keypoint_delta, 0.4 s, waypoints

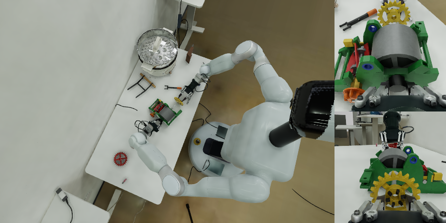R 91 1285 391, -66 26 -70, -73 0 68, 35. L -54 1285 235, 45 71 54, 72 7 -69, 28. Camera 1336, 0 97 23, 100 0 0

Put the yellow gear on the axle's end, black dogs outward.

R496504494473496523524497475 L500500500480498519520502481
